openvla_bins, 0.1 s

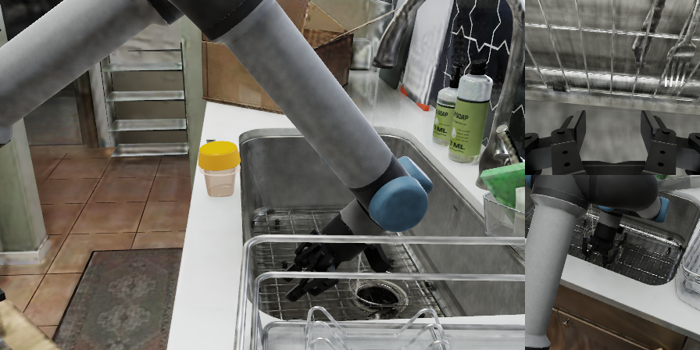R 55 197 925, -68 67 29, 10 47 -88, 47. Camera 648, 0 -92 -40

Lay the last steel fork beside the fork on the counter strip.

135 131 127 128 135 116 140
